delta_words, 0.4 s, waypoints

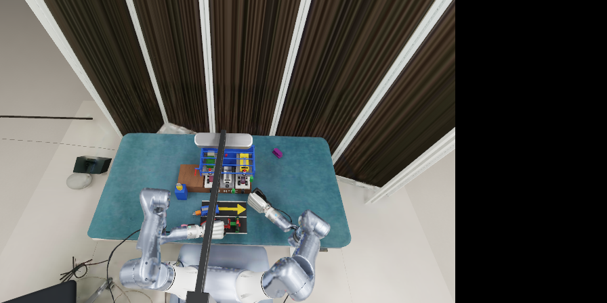R 174 1187 544, 25 70 67, -94 1 34, 11, tips -18 100 100, -38 112 129, -34 77 77, -48 82 64, -65 80 58. L -59 1217 348, 1 97 26, 100 0 -4, 52, tips -4 92 125, 11 132 148, 13 82 72, 32 78 72, 49 80 66. Camera 1273, 0 82 57, 100 0 0

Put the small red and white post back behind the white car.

R left 75 up 59 near 17 tipnear 1 ccw 6 tipleft 1 close 10t500500500 L open 6t500500500i500499500
